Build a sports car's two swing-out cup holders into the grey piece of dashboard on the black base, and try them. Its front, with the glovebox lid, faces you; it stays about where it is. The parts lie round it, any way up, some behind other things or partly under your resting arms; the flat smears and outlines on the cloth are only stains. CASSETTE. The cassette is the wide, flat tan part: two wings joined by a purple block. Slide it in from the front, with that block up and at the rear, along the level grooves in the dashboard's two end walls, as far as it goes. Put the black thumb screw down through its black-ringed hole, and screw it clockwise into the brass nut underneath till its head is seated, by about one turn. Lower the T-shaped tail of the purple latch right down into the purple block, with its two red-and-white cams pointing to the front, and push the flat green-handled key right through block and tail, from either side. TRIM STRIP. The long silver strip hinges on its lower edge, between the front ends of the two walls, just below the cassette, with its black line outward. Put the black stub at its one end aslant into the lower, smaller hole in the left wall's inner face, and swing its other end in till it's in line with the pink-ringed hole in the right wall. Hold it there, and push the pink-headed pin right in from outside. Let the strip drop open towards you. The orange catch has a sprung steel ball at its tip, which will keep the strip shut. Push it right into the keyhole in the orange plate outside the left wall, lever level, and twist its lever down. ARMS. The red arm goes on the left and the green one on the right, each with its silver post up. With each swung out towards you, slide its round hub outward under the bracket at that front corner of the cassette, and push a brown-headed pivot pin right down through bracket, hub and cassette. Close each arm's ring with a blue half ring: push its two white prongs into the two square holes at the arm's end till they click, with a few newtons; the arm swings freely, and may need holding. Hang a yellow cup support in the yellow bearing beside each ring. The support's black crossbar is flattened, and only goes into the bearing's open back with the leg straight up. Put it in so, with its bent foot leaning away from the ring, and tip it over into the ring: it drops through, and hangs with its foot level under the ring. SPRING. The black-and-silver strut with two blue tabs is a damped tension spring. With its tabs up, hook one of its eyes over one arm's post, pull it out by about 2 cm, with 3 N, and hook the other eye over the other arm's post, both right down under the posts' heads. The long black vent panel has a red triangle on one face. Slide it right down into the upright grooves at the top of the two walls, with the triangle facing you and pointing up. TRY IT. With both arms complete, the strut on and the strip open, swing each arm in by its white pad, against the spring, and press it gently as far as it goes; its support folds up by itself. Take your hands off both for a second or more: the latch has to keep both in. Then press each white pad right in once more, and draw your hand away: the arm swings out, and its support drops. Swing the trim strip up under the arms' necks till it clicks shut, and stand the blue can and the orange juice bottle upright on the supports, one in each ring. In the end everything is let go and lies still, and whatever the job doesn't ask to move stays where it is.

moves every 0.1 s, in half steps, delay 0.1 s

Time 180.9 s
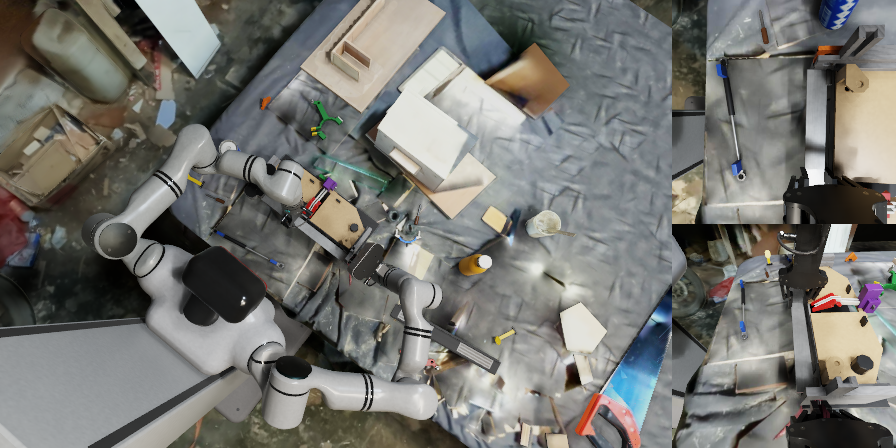C580 R513816279459586531562501579010e538744201 L472815306497600492560508580027e425740329

R495500503
R495500503
R495500503
R495500503
R495500503
R495500503
R495500503
R495500503
R495500503
R495500503
R495500503
R495500503
R495500503
R493500504
R492500505
R492500505
R492500505
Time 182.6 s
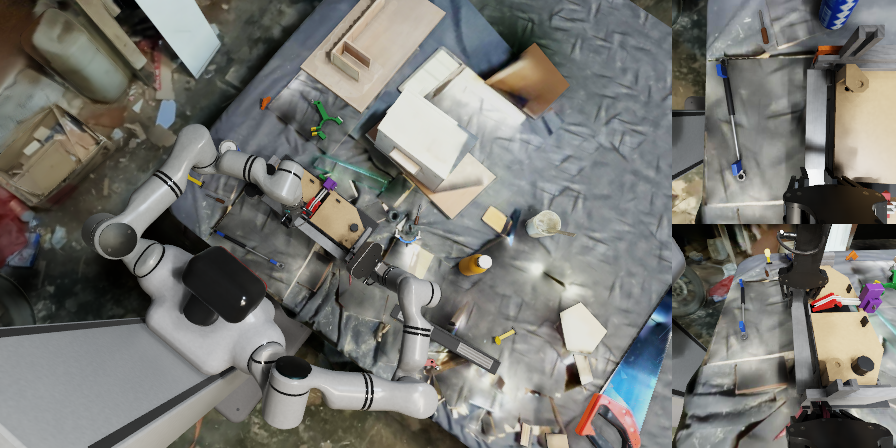C580 R513816279460586531562501579010e538744202 L472815306497600492560508580027e425740329

R492500505
R492500505
R492500505
R492500505
R492500505
R492500505
R492500505
R492500505
R492500505
R492500505
R492500505
R497500502
R502500499
R505500497
R506500494
R505500497
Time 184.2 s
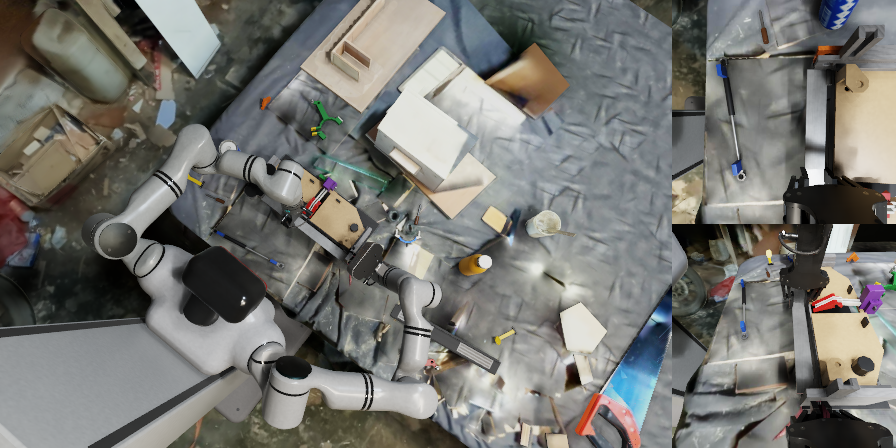C580 R513816279459586531561500579010e538744201 L472815306497600492560508580027e425740329

R505500497
R505500497
R503500498
R503500498
R503500498
R503500498
R503500498
R503500498
R503500498
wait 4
R497500502
R493500504
R490500506
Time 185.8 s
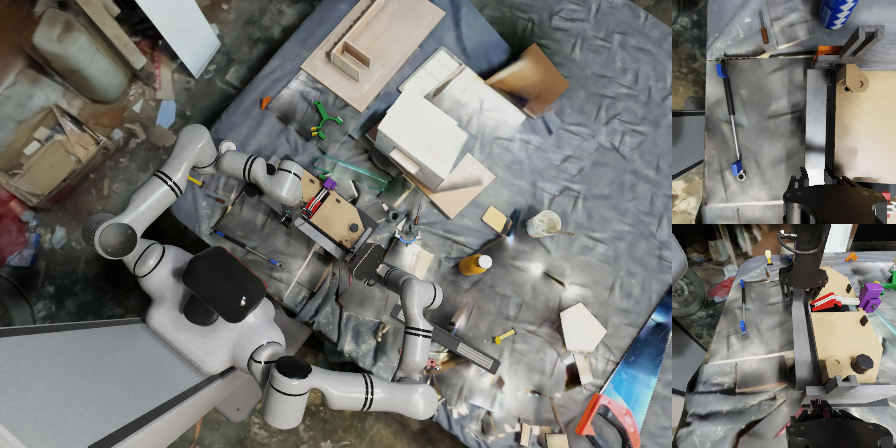C580 R514816278459586531561501579010e538744201 L472815306497600492560508580027e425740329

R487500509
R488500508
R492500505
R492500505
R492500505
R492500505
R492500505
R492500505
R492500505
R492500505
R492500505
R492500505
R492500505
R492500505
R497500502
R502500499
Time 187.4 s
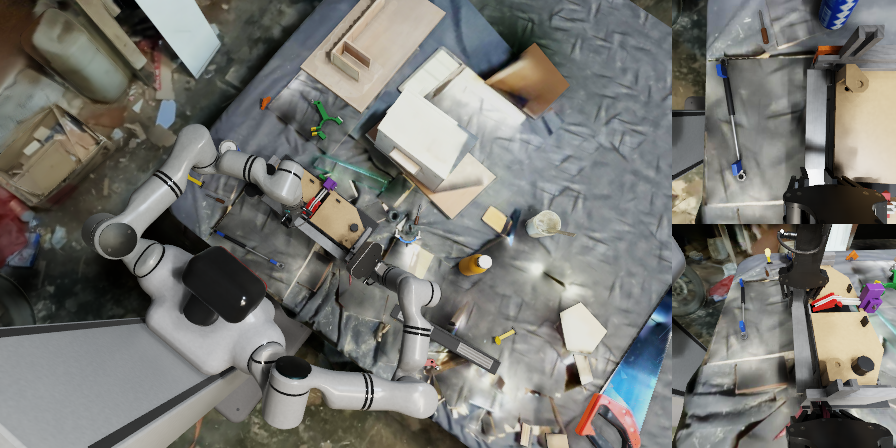C580 R513816279460586531561501579010e538743202 L472815306497600492560508580027e425740329

R506500494
R504500495
R503500498
hold
hold
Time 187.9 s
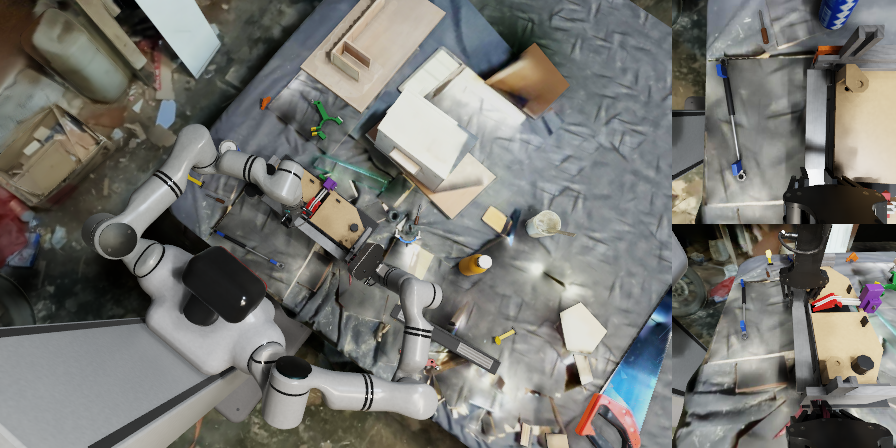C580 R514816279459586531561501579010e538744201 L472815306497600492560508580027e425740329

hold
R498500501
R495500503
R492500505
R489502509
R491502508
R492502505
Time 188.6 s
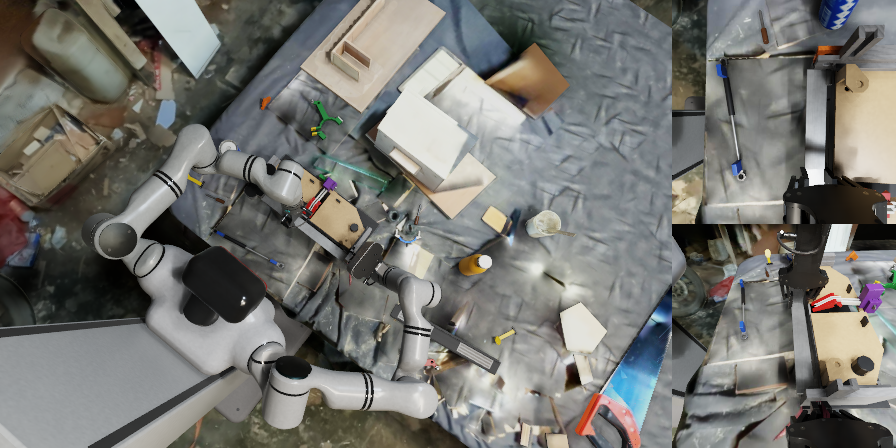C580 R513816279459586531561501579010e538744202 L472815306497600492560508580027e425740329

R492502505
R492500505
R493500507
R493502507
R492502505
R492502505
R492502505
R493500507
R493500507
R492502505
R492502505
R497500502
R502500499
R506500494
R506500494
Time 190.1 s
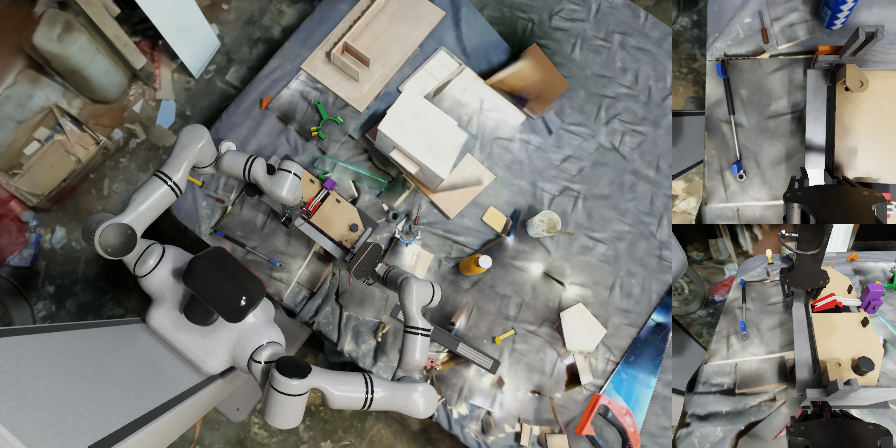C580 R513816279459586531561500579010e538744202 L472815306497600492560508580027e425740329

R502500496
hold
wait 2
R497500502
R494500506
R491500508501500502491
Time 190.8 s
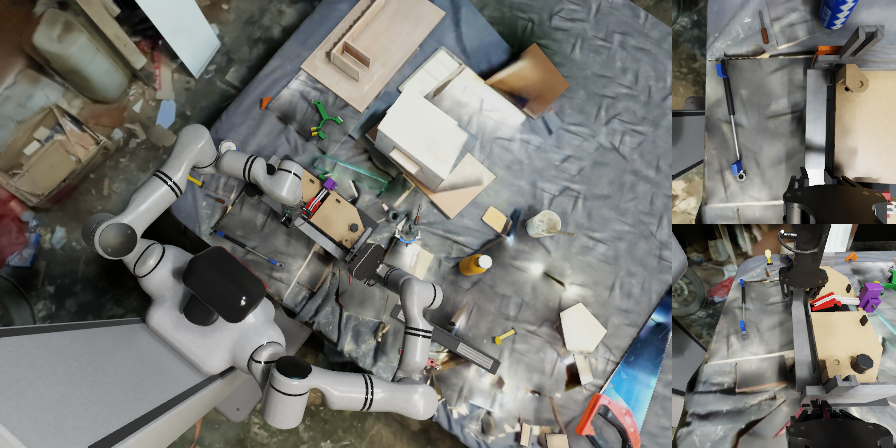C580 R514816278459586531561501579010e538744201 L472815306497600492560508580027e425740329

R488498510
R491500508
R493500507
R493500507
R493500507
R493500507
R493500507
R493500507
R493500507
R493500507
R493500507
R493500507
R493500507
R493500507
R497500502
R502500499
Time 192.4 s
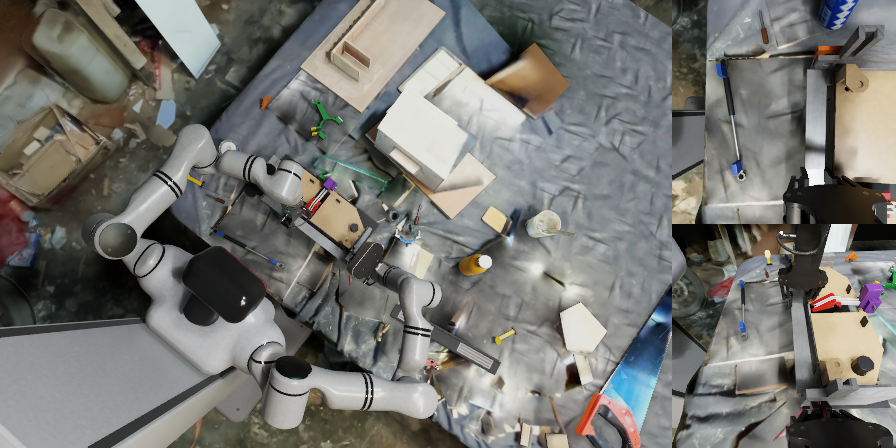C580 R513816279459586531562501579010e538744201 L472815306497600492560508580027e425740329

R507500496
R506500494
R502500496
hold
hold
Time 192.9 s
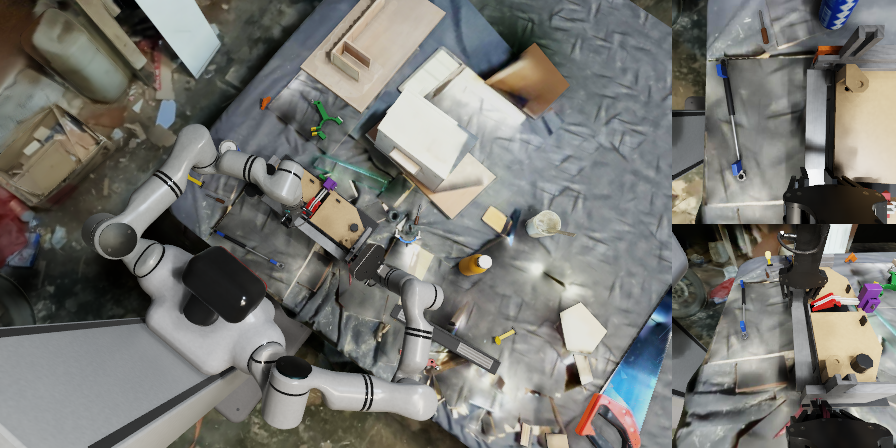C580 R514816278458585532561501579010e538744201 L472815306497600492560508580027e425740329

hold
R497500502
R492500505
R488500508
R487500509503498501491
R490500506
R492500505
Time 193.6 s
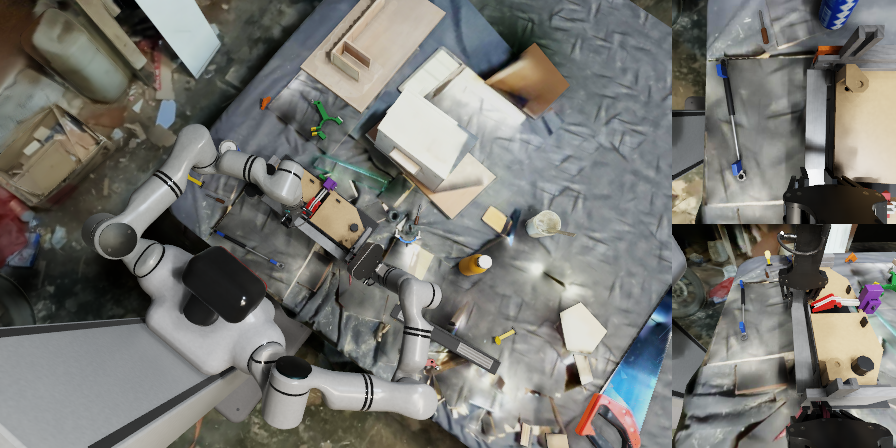C580 R513816279459586532562501579010e538744201 L472815306497600492560508580027e425740329

R492500505
R492500505
R492500505
R492500505
R492500505
R492500505
R492500505
R492500505
R492500505
R492500505
R492500505
R497500502
R502500499
R506500494
R506500494
R502500496
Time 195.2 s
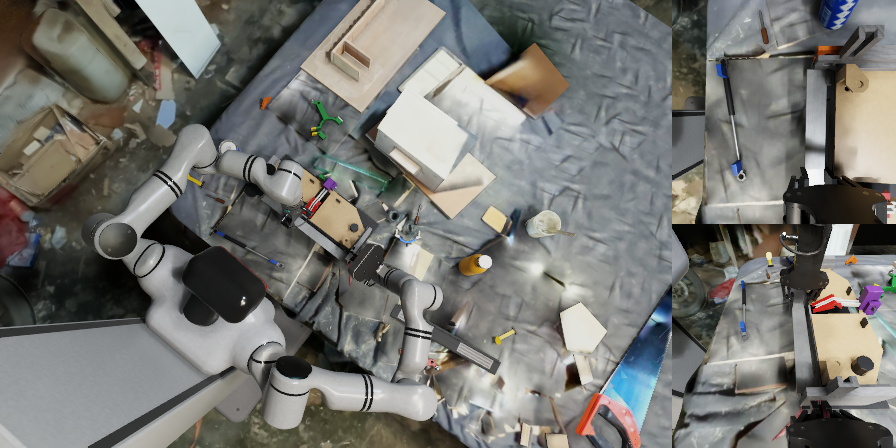C580 R513816279458585532561500579010e538744200 L472815306497600492560508580027e425740329

R502500496
R502500496
R502500496
R502500496
R502500496
R502500496
R502500496
R502500496
R502500496
R503500498
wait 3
R502500499500500500514
R501500497500500500508
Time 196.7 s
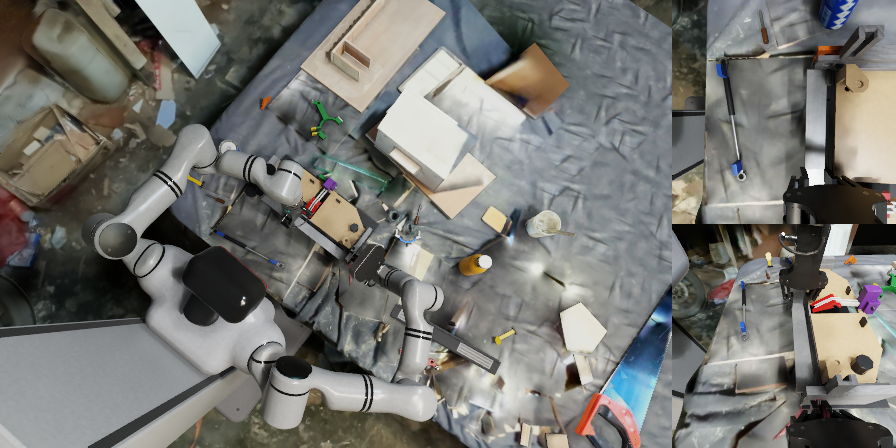C580 R514816278458585532561500579011e538744200 L472815306497600492560508580027e425740329

R502500499500500500505
R502498506
R500498507
R500498507
R503502505499502498500
R508504502497502495500
